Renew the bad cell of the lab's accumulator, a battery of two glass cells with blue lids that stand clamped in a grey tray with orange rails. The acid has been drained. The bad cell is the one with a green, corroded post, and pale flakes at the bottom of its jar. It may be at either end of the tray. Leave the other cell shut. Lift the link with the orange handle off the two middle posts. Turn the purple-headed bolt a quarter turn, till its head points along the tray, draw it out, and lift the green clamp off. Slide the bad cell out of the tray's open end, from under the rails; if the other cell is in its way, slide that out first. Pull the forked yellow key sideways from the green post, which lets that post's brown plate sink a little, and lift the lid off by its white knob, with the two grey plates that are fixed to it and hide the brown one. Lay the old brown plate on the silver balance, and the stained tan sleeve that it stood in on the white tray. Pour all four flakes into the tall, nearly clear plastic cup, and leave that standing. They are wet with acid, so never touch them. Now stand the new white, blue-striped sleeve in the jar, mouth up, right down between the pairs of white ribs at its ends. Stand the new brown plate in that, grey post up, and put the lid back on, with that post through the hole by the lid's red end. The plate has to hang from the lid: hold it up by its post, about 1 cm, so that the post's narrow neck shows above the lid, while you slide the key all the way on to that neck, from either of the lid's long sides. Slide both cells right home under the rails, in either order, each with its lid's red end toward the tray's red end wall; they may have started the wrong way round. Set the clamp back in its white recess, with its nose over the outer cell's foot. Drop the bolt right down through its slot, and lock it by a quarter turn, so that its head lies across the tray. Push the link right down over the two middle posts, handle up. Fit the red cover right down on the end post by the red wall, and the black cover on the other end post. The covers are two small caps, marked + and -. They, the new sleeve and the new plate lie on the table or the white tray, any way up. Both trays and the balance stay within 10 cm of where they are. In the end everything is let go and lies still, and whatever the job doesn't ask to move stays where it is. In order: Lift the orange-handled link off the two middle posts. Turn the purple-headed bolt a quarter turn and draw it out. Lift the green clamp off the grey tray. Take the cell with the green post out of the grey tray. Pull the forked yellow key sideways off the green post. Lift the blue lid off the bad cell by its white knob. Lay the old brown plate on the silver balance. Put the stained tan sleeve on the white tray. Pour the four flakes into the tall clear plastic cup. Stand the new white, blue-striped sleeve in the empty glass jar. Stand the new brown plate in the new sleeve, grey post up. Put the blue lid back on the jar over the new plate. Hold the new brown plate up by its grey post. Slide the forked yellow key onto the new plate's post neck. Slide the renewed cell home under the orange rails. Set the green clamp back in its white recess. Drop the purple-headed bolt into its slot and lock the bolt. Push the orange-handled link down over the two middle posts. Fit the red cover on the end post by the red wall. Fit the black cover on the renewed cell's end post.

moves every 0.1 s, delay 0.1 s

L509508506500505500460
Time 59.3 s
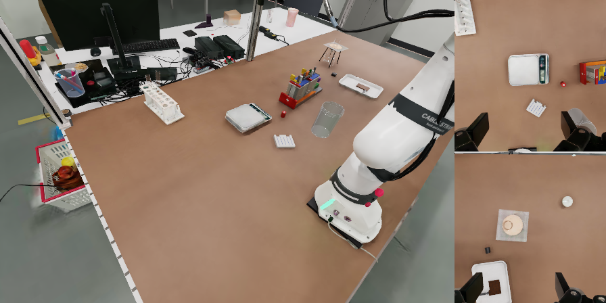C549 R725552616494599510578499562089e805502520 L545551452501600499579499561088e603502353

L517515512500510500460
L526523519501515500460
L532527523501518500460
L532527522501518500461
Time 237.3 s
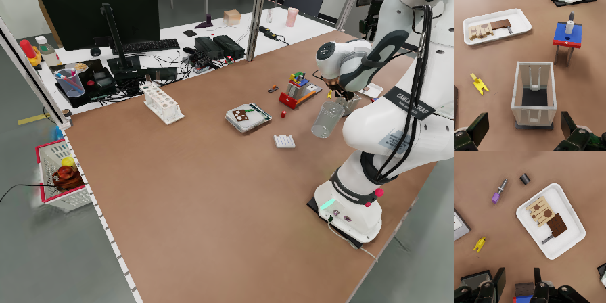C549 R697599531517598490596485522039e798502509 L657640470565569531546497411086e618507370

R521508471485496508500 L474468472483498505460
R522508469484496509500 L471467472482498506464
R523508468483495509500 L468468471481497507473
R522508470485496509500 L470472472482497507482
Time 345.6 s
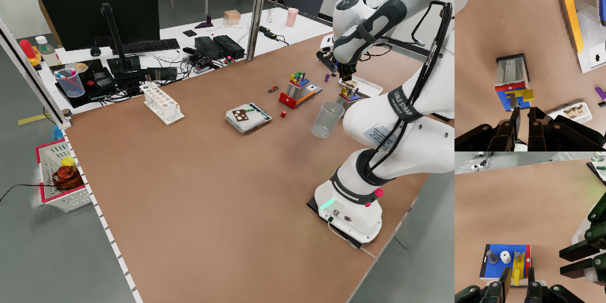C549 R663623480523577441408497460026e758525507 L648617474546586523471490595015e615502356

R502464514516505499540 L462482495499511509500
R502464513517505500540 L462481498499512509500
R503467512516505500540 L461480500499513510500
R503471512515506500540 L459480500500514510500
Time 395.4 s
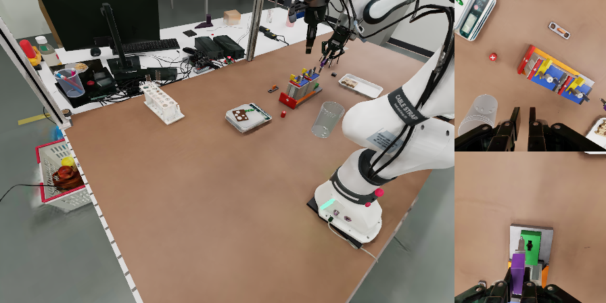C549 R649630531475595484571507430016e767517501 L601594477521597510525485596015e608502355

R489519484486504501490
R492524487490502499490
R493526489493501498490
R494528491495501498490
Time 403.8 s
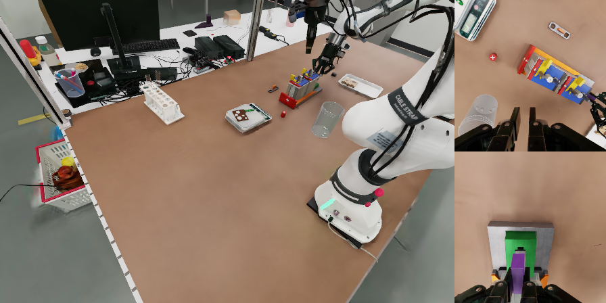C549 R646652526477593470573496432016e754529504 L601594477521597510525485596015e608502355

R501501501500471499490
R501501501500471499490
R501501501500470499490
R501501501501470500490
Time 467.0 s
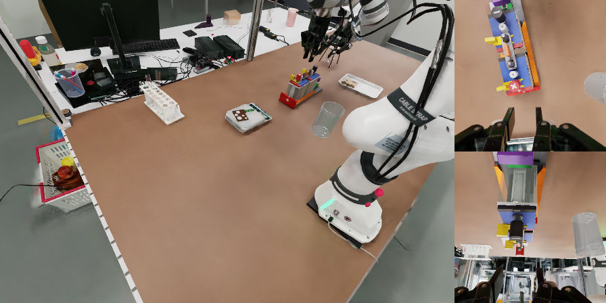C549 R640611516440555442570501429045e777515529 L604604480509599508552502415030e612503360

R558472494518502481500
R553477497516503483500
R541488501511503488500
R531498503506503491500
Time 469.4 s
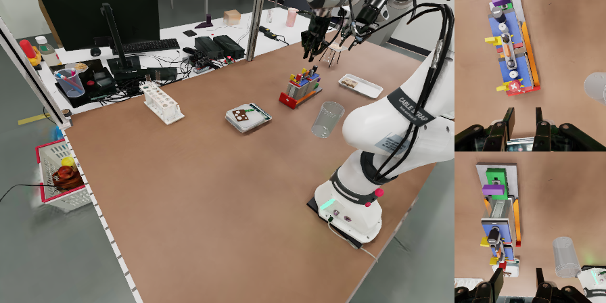C549 R658601513454578457569500427045e794503511 L604604480509599508552502415030e612503360

hold
hold
hold
hold
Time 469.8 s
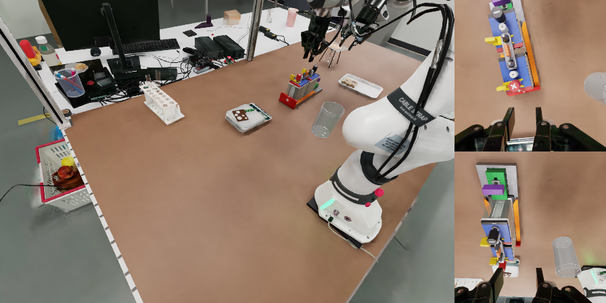C549 R658601513455578456569499427045e794503511 L604604480509599508552502415030e612503360

hold
hold
hold
hold
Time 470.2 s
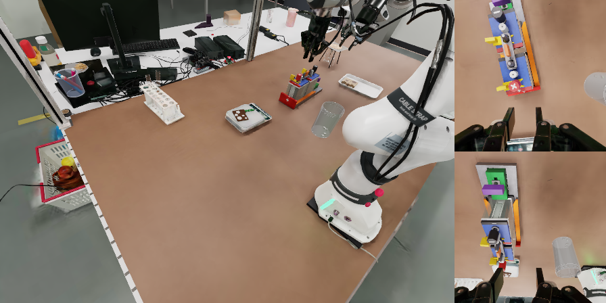C549 R658601513455578456569499427045e794503511 L604604480509599508552502415030e612503360

hold
hold
hold
hold
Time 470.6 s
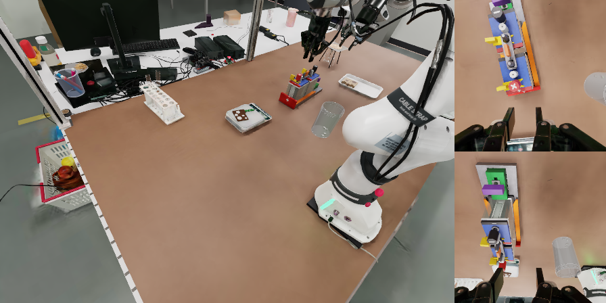C549 R658601513455578456569499427045e794503511 L604604480509599508552502415030e612503360

done
